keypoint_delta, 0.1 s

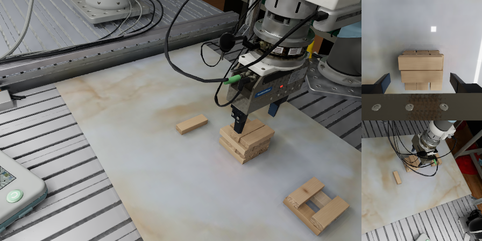R 169 356 406, 0 100 0, -83 0 -56, 93. Camera 443, 4 67 74, 100 -6 0

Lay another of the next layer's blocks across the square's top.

R495504508503500504496500498
